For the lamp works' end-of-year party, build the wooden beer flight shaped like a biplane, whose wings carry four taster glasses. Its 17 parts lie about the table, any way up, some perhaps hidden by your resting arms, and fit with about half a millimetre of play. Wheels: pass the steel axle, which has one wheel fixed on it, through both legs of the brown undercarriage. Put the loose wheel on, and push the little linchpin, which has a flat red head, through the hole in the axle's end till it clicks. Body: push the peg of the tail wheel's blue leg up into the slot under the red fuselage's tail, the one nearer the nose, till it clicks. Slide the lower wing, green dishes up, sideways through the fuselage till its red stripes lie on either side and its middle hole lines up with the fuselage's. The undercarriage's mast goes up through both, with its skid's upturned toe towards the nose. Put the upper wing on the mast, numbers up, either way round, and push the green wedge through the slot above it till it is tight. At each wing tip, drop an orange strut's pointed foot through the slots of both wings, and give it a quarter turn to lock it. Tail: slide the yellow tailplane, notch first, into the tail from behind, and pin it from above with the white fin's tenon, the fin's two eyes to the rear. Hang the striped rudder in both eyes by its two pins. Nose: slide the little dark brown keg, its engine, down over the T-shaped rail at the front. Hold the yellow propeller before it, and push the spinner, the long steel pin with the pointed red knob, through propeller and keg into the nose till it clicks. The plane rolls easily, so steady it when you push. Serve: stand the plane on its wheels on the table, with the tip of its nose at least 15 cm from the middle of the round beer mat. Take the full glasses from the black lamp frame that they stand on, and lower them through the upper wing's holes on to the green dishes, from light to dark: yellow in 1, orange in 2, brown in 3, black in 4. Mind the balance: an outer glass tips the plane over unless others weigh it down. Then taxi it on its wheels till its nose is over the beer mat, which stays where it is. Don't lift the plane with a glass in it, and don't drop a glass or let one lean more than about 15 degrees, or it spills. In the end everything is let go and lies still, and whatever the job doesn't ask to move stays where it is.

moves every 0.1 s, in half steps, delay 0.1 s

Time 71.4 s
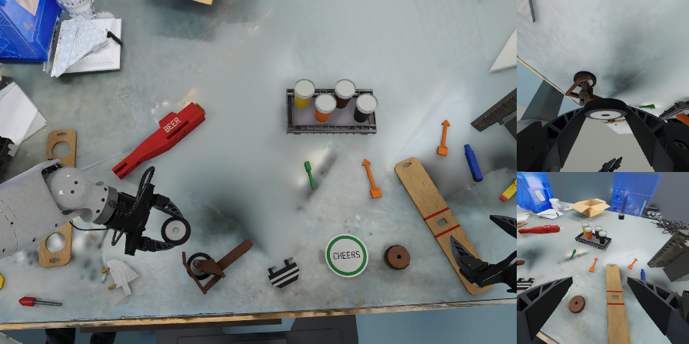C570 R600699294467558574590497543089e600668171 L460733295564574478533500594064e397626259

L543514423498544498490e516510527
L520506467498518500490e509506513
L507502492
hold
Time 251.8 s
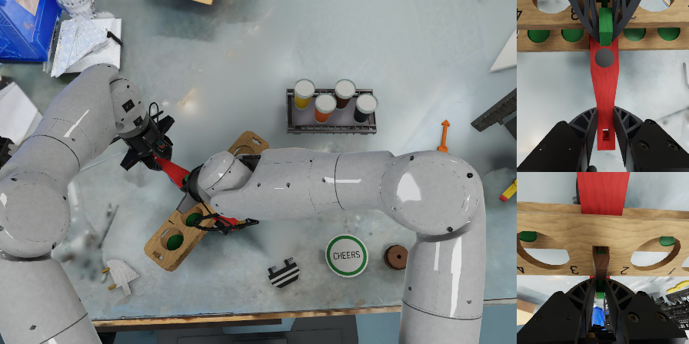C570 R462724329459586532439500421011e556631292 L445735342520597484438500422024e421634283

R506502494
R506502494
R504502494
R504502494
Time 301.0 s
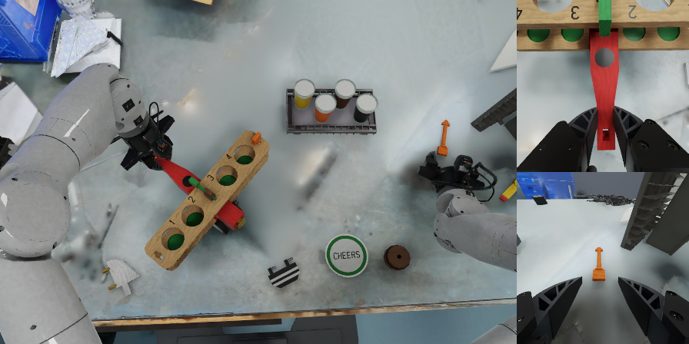C570 R618752351524555580596500472059e613646262 L445735342520597484438500421024e421634283

hold
R500504506500498500487
R501508512500498500487
R505510516502500500492
R505508516
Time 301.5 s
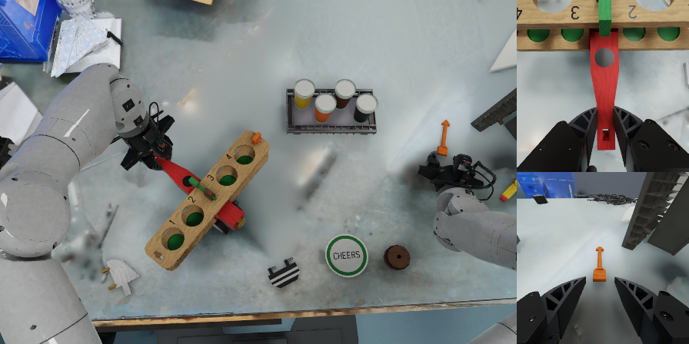C570 R618753353523555580596500472047e613647263 L445735342520597484438500421024e421634283

R505510518
R505510520
R503508514
R503506514
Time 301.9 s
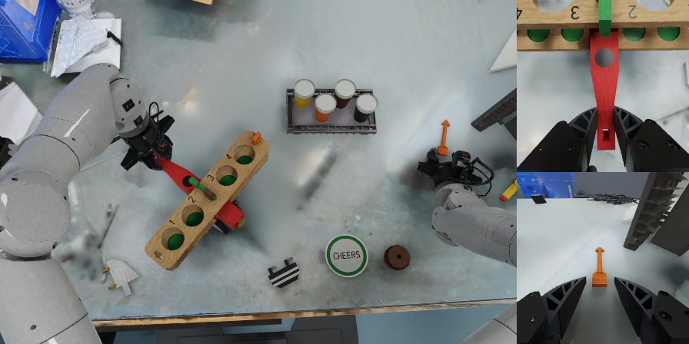C570 R619755356523555580596500472047e611650266 L445735342520597484438500421024e421634283

R505508516
R505508516
R503504510
R500502506
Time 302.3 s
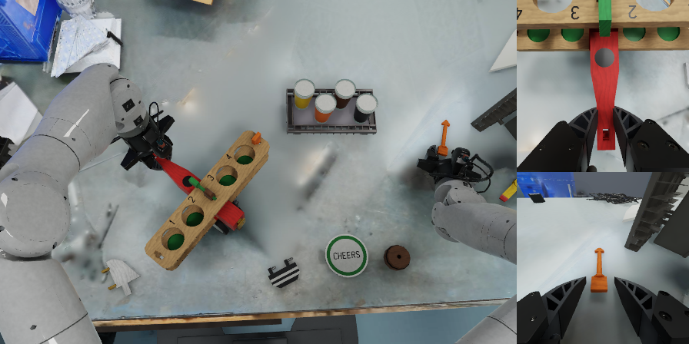C570 R620757358524555580596500472047e610651268 L445735342520597484438500421024e421634283

R500502504
R500502506
R502502506
R500500504
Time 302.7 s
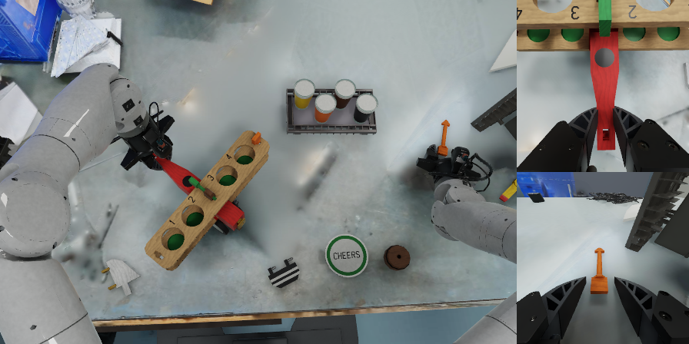C570 R620757359523555580596500472047e610652268 L445735342520597484438500421024e421634283

hold
R500500502500500500460
R500500502500500500460
R500498502500500500469
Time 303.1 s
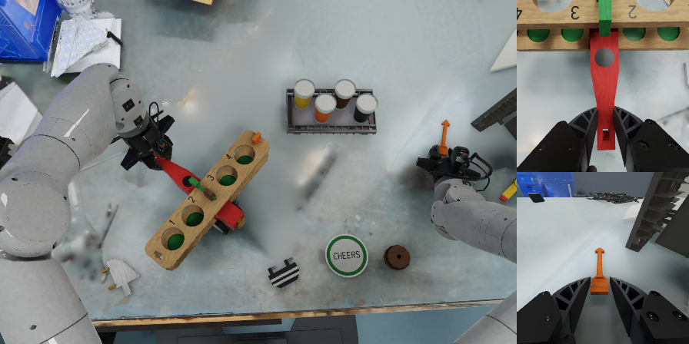C570 R620758359523555580596500472024e610652268 L445735342520597484438500421024e421634283

R500498502500500500477
R500498502500500500478
R500498502500500500478
R500490502
R500482500
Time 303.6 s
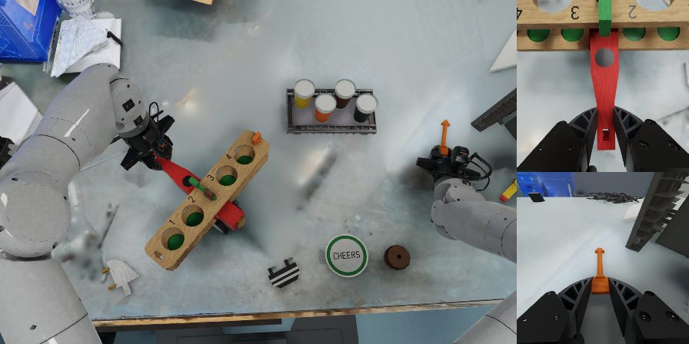C570 R620757360523555580596500472023e610651268 L445735342520597484438500421024e421634283

R502480498
R502482496
R502480498
R502480498
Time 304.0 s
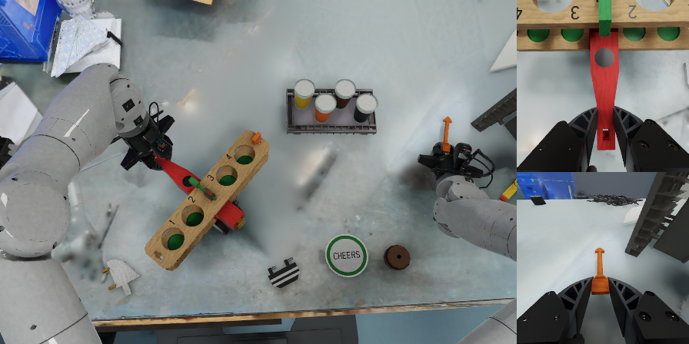C570 R620753360523555580596500472023e611649266 L445735342520597484438500421024e421634283

R502488498
R502498498
R502502496
hold
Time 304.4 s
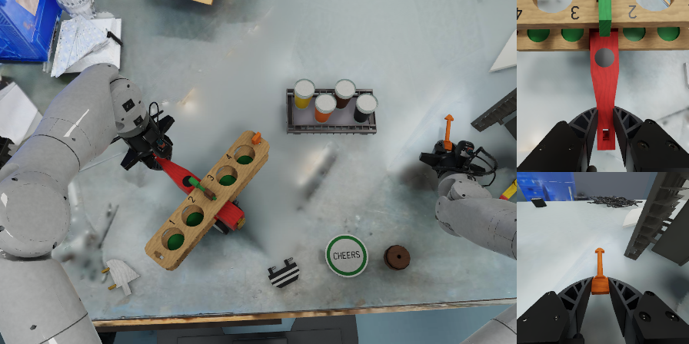C570 R620751360523555580596500472023e611648265 L445735342520597484438500421024e421634283

R502502498
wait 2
Re502500498
R502496500500496498490e502500496
R500492502502494494490e504500494
R500486506505492492490e504500494
R498484506505488490490e505500492
R497478508505484486490e507498490
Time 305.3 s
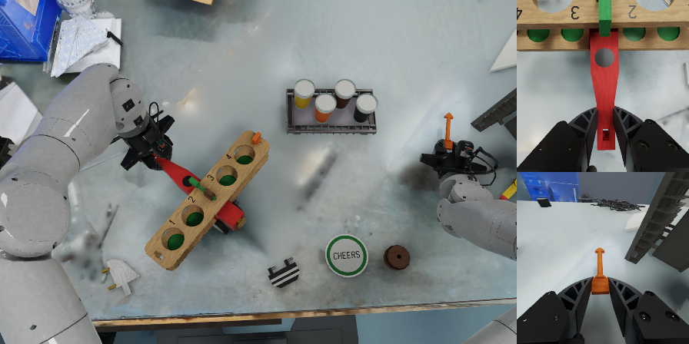C570 R619749361521552583598495479023e612648264 L445735342520597484438500421024e421634283

R497478508505484484490e509500487
R495476508507482482490e509500487
R491470509509480481490e509500485
R489466509510478479490e509500483
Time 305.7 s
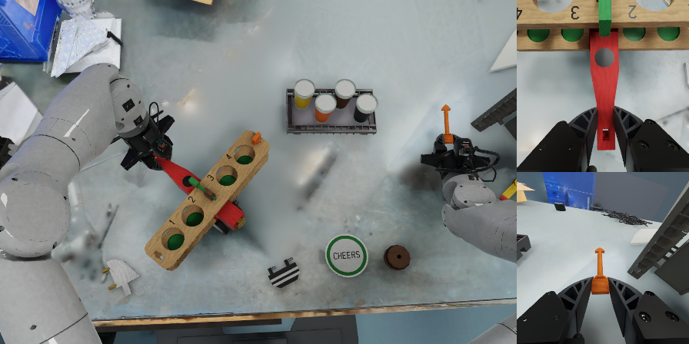C570 R618743363515545588598482492023e614648262 L445735342520597484438500421024e421634283

R487466507510478479490e511500483
R483466507512476477490e511500483
R480466505514474475490e511502481
R478464502514474475490e511502479
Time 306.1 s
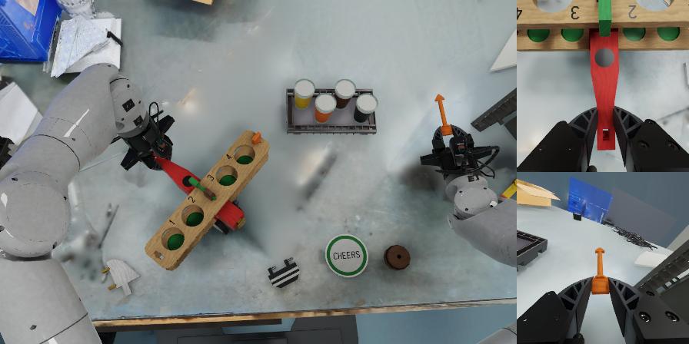C570 R614736365505535593593464508023e616648258 L445735342520597484438500421024e421634283

R474464500514474475490e511502479
R470464498514472475490e511502479
R466466494516472475490e511504479
R466466492516472475490e510504479
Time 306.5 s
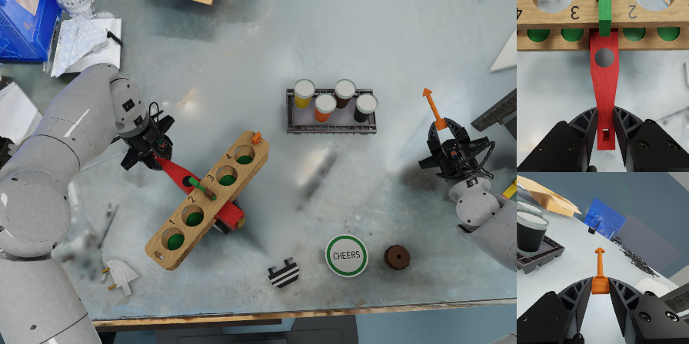C570 R607728365491525596581445522023e618648254 L445735342520597484438500421024e421634283

R463468489516472475490e510504479
R461468487518474475490e510506479
R457472483518474477490e510506479
R457474481516472477490e508506478
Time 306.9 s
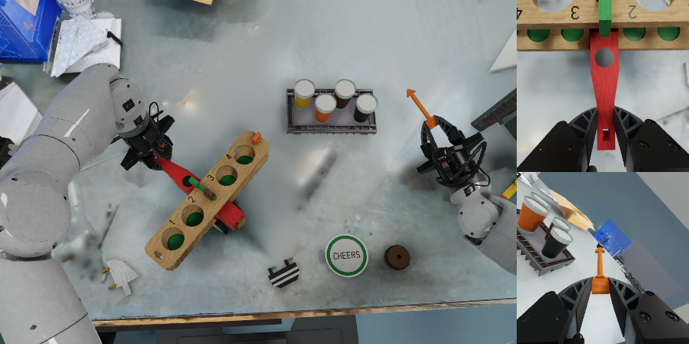C570 R598722362475517595563428529023e620649250 L445735342520597484438500421024e421634283

R457476479516474477490e507506480
R460480475515476479490e507506480
R460486473515476481490e507508482
R462488473515476483490e505508484
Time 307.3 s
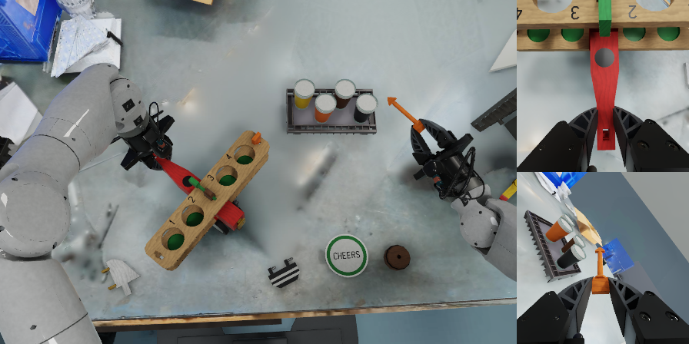C570 R589717358459512590543415531023e621650246 L445735342520597484438500421024e421634283

R464490473513478485490e505508484
R468492476511482485490e505506484
R469490478511482487490e505504486
R473494478509484489490e503504490
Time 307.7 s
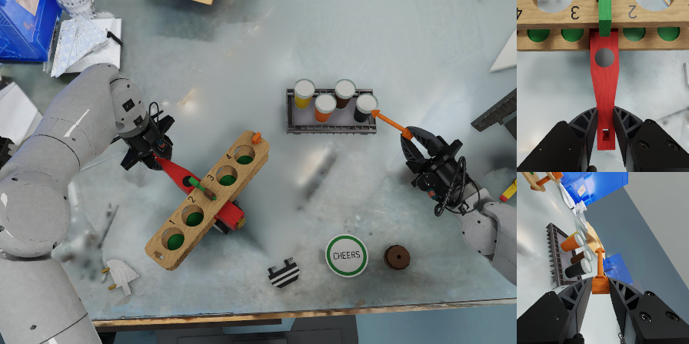C570 R582716353447509584528408528023e622651243 L445735342520597484438500421024e421634283

R481498481509488491490e503504490
R483498483507490492490e503504492
R489500487504492494490e502504494
R492500493e500502496
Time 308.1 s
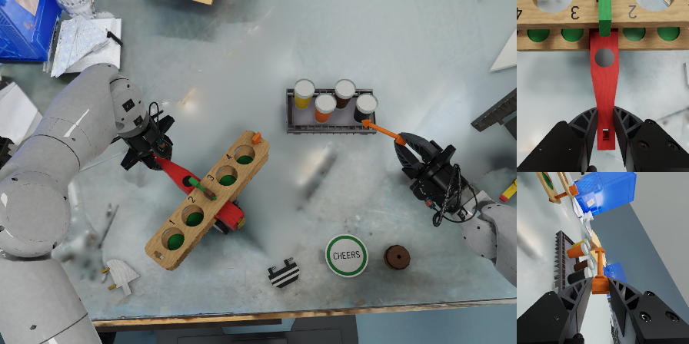C570 R578715349441509580520405525023e623652242 L445735342520597484438500421024e421634283

Re500502498
hold
hold
hold
